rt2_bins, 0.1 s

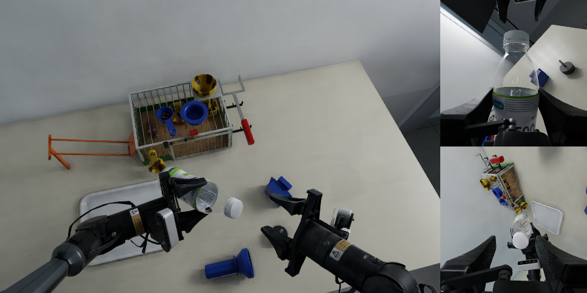R 211 -175 269, 74 50 -46, -65 33 -69, 66. L 295 -50 211, 21 -96 -17, -61 0 -79, 69. Camera 68 -40 864, 46 -10 -88, -21 -98 0

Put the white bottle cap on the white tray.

0 128 132 129 135 135 127 89 128 128 128 128 128 128 116
